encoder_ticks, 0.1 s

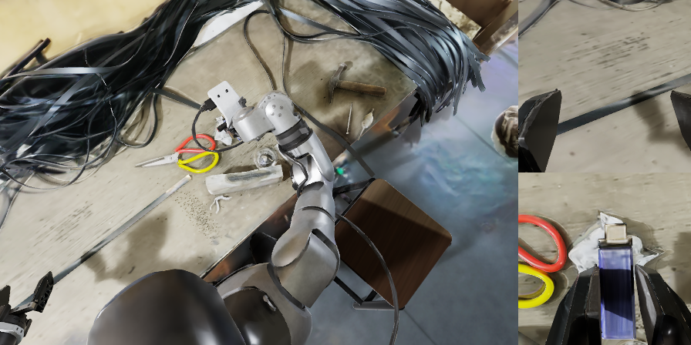R joints -42 -46 -8 7 112 87 -70, 327 -237 71, 51 -3 -86, -3 -100 1, 23. L joints -19 51 32 -24 6 81 -74, 290 276 116, 71 -33 -62, -36 -93 9, 80. Camera 49 -93 711, 22 -18 -96, -63 -77 0
1574,1524,1959,2130,3319,3037,1252,23,1830,2630,2410,1778,2111,2965,1204,80

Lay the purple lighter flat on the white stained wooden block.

1592,1493,1984,2062,3307,3094,1378,0,1830,2630,2410,1778,2111,2965,1204,80
